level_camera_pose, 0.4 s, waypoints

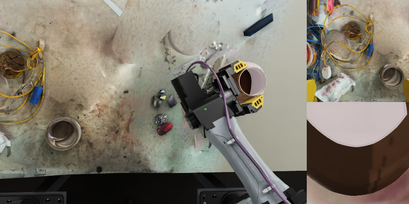R 305 681 66, 86 22 46, -47 0 88, 78. L -342 552 -16, 2 88 48, 100 -1 -3, 93. Camera 860, 8 100 2, 100 -8 0
R576670266586522546453500588078 L415638246502588548600499497093

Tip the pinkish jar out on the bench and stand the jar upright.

R576676267586522546453501588038
